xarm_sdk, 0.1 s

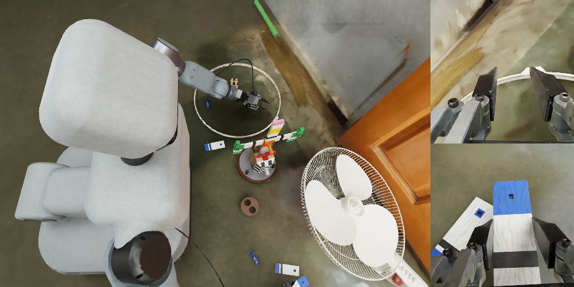R 514 -374 55, 62 30 -72, 43 -90 0, 40. L 457 496 136, 89 -9 -46, -32 -82 -47, 33. Camera 159 -190 1290, 1 38 -93, 100 -3 0
right.set_servo_cartesian([514.2, -374.3, 54.7, -180.0, -43.9, 25.7])
right.set_gripper_position(334)
left.set_servo_cartesian([456.7, 495.6, 136.1, -134.2, -49.1, -59.1])
left.set_gripper_position(274)

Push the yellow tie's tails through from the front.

right.set_servo_cartesian([514.4, -374.3, 54.9, -180.0, -44.0, 25.7])
right.set_gripper_position(0)
left.set_servo_cartesian([401.4, 538.8, 103.7, -146.9, -51.8, -39.8])
left.set_gripper_position(281)
